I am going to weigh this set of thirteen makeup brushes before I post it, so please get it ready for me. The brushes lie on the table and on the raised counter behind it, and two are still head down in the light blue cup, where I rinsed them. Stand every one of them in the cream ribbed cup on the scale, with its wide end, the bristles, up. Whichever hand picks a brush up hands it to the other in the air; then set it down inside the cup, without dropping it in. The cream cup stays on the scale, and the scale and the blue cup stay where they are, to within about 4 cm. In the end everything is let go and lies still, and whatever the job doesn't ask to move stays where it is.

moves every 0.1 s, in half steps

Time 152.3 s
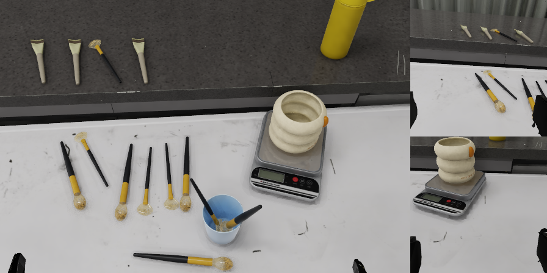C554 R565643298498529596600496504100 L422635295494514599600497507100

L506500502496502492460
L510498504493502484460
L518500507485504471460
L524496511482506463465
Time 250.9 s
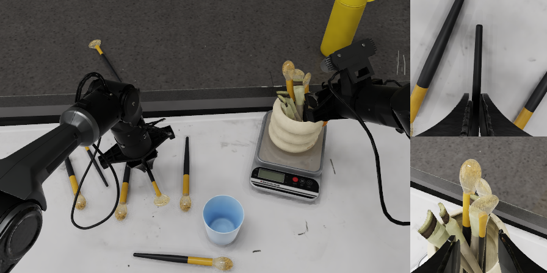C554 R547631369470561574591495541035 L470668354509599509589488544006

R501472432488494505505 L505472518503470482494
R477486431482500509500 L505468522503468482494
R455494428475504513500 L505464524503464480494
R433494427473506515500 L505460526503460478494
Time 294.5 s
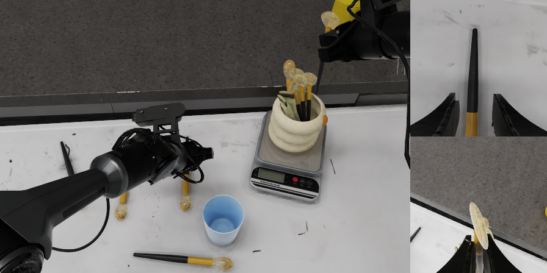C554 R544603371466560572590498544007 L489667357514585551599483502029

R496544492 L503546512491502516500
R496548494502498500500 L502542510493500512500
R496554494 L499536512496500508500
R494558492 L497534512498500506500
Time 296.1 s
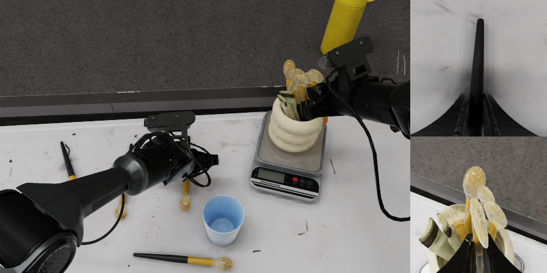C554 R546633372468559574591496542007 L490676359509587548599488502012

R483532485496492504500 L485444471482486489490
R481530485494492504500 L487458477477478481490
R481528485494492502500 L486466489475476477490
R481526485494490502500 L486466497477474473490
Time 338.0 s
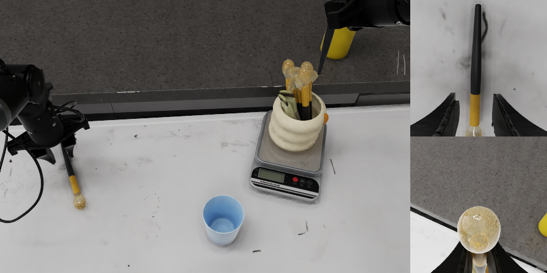C554 R543587372465558574590498545012 L427664357497600507590500543029

L494498504
L498496502
hold
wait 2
R502530498496500500508 L500522504
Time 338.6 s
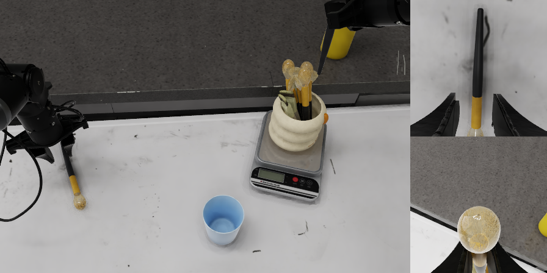C554 R543587372465558574590498544012 L427664357496600508590500543029

R504560496494500498500 L500546508
R504556496 L500546508
R500558500 L500550504
R498562500500500500500 L500548502
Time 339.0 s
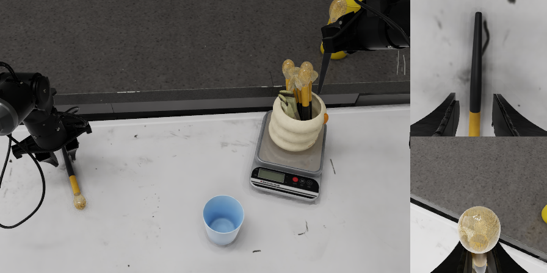C554 R544599371466561572590497544013 L427671359496600508590500543029

R496548500 L500538502
R494552502 L500534500
R492556502 L500532500
R490562500500498502500 L500530500
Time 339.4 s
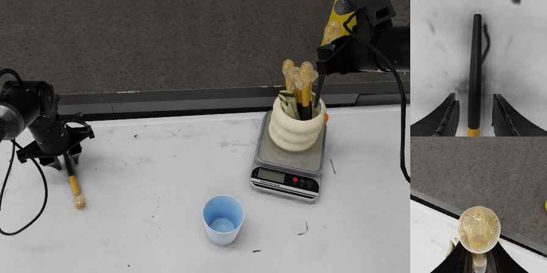C554 R545609371467561572590497544013 L427676360496600508590500544029

R490562500 L500528498
R488556499 L500524498
R488554499498496502500 L500520498
R488550499 L500514496498500500471
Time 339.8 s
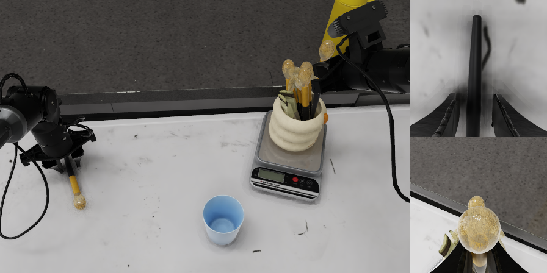C554 R545618371468560573590496543013 L426679360496600508590500544022

R488552499494496502500 L500508496498500500471
R486554499494498502500 L500506494498500500486
R486554499494498502500 L500506494498500500489
R486550497494496504500 L502478490498500500489
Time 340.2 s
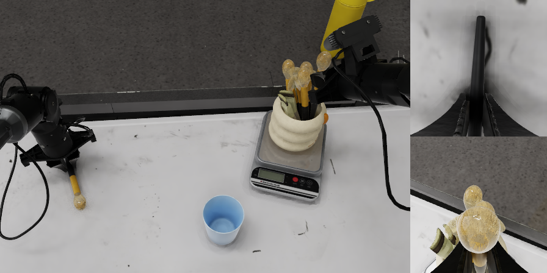C554 R546624372469560573590495542013 L426679360496600508590500544012

R486546497492496504500 L505450486498500498489
R484542495492494504500 L533446480494490490490
R484540495492496504500 L561446477493482480490
R484532493494494502500 L559460485495482480490
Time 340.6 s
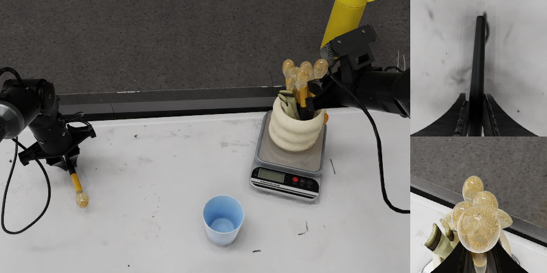C554 R546628372469561573590496543013 L430674358500600505587498549012

R484530493494496504500 L577472486495482476490
R484530493494494504500 L587478486493480472490
R484528493492494504500 L585480488493480472490
R482528493492494504500 L591476488493480472490
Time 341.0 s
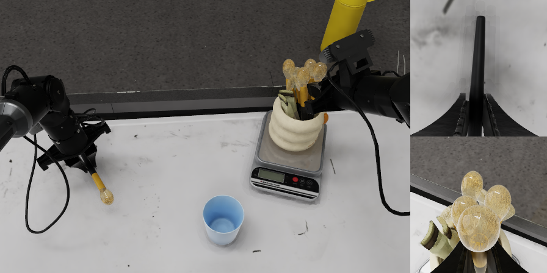C554 R546630373469560574590495542013 L441672356511599502580489559012

R482528491492494504500 L595476488491480470490
R480528491492494504500 L593476488491482472490
R480528491492494504500 L597472488489482469490
R480528491492494504500 L601472489489480467490
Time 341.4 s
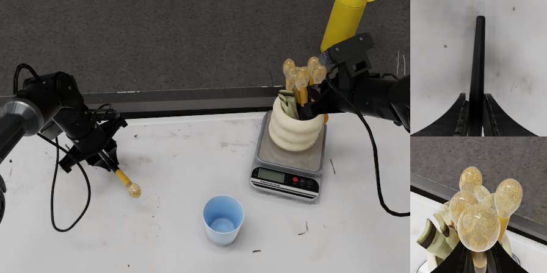C554 R546632373469560574591495542013 L454670356524597501571482568012

R482528491492494504500 L595474486489480469490
R482526491492494504515 L599470487487480467490
R482522491492494504515 L601464489487480467490
R480520491492492504508 L597462490487482467490
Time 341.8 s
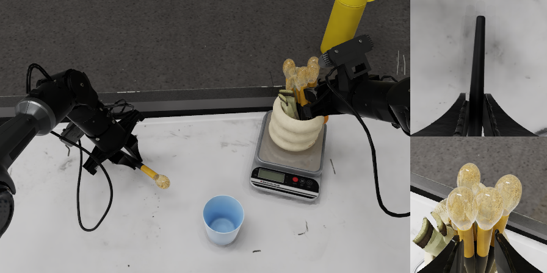C554 R546633373470560574591495541027 L466666355536593501560476576012

R487506477492492504500 L597456488488482465490
R494492466492492504500 L599452487486480463490
R494484458492492504500 L593452486488482465490
R500466446492492506511 L601440489486480461490
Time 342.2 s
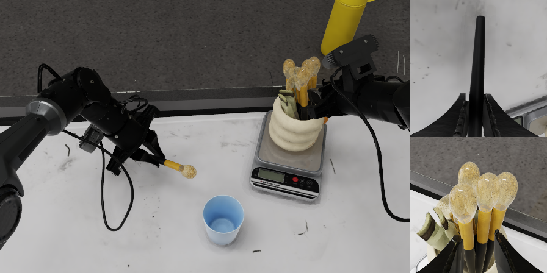C554 R548631371470560574591494541027 L477662354547588500550474583012

R505460438490490506511 L611426491486476457490
R491466430490486510505 L610416493484474455490
R477474427489482514500 L604412493484476455490
R469488436489482516500 L584420494488480461490
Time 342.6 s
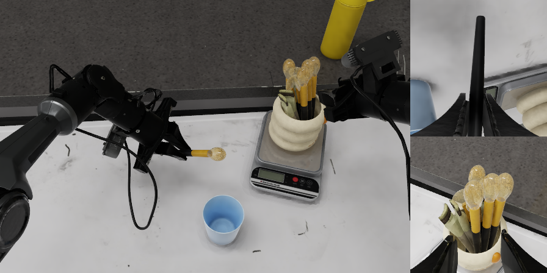C554 R550622362467559573590496544037 L492655354561579501532474591012

R455492440491482520500 L580414496488480461490
R441494437491480524500 L582404496486480457490
R442496445491480522500 L572408495488484461490
R434492447493480526500 L574400493486484459490
